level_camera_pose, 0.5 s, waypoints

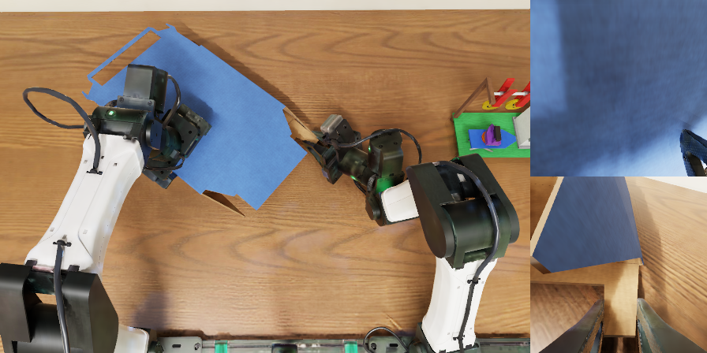R 99 864 373, -72 35 60, 65 1 76, 24. L -139 753 305, 23 94 26, 59 -35 72, 87. Camera 883, 0 95 32, 100 0 0
R525716343428535560565501576024 L465688326523594526559465572087

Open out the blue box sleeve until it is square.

R524716342427535559563500578000 L467690331516597519558475577084
